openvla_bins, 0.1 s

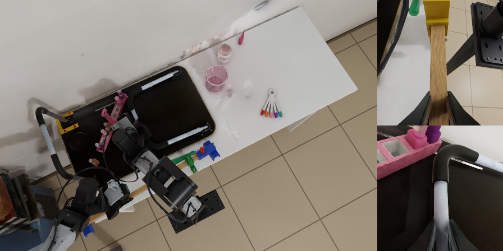R -204 -13 1255, -9 -64 77, 81 -50 -32, 15. L -215 256 1125, 71 -5 71, 50 75 -44, 16. Camera 1249, 0 -26 -97

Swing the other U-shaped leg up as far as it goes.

129 126 122 124 121 130 0 128 128 128 128 128 128 0
